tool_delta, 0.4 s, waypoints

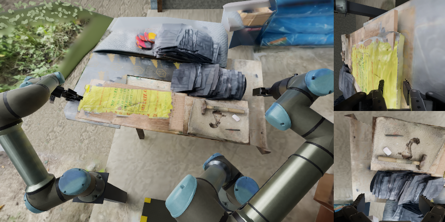R 432 664 459, 3 88 48, -100 1 4, 88. L -591 1055 688, 86 50 -8, -50 87 4, 34. Camera 1087, 0 87 49, 100 0 0

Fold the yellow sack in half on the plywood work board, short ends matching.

L500484518500500500501
